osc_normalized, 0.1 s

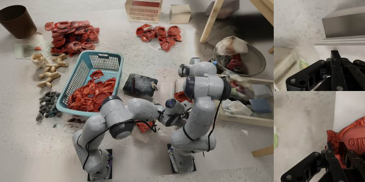R 406 -474 110, -54 2 -84, 14 99 -7, 19. L 216 -382 139, 1 -52 -86, 43 78 -46, 0. Camera -189 11 1248, 53 -2 -85, -8 -100 -3

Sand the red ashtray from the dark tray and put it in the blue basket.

[-0.048, 0.011, 0.010, 0.000, 0.000, 0.000, 0.99, 0.000, 0.000, 0.000, 0.000, 0.000, 0.000, 1.00]
